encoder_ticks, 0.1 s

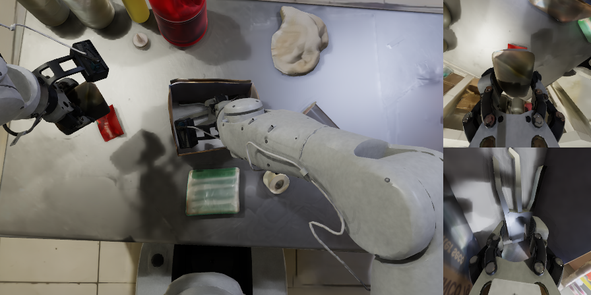R joints -155 97 115 -83 -7 -6 14, 464 -1 31, 29 24 -93, 91 23 34, 48. L joints 121 67 -96 -99 -27 -29 -26, 434 282 203, 10 -14 -99, -80 -60 0, 59. Camera 299 2 861, 9 -2 -100, 2 -100 2
288,3152,3361,1099,1971,1981,2207,48,3422,2812,958,920,1738,1718,1757,59

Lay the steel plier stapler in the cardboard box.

338,3142,3375,1060,1983,1969,2215,47,3422,2812,958,920,1738,1718,1757,18
